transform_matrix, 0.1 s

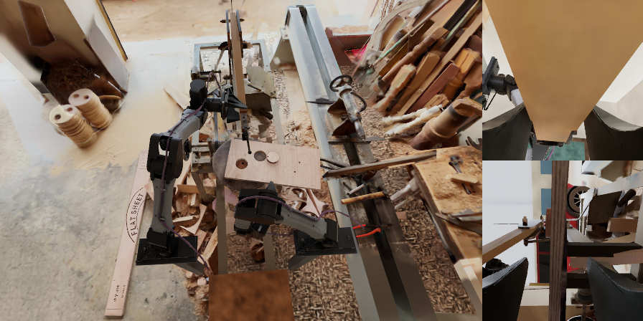R 222 -120 77, 84 -54 -2, -3 -2 -100, 61. L 443 -16 314, -11 -99 -2, 20 -4 98, 49. Camera -182 10 1052, 49 -1 -87, -5 -100 -2
right matrix: -0.535 -0.031 0.844 0.222 -0.844 -0.020 -0.536 -0.120 0.034 -0.999 -0.015 0.077; gripper: 0.061
left matrix: 0.973 0.204 -0.106 0.443 -0.101 -0.037 -0.994 -0.016 -0.207 0.978 -0.016 0.314; gripper: 0.049

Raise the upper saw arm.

right matrix: -0.564 -0.021 0.825 0.223 -0.825 0.007 -0.564 -0.123 0.006 -1.000 -0.022 0.079; gripper: 0.060
left matrix: 0.959 0.283 -0.026 0.454 -0.027 -0.002 -1.000 -0.014 -0.283 0.959 0.005 0.370; gripper: 0.006
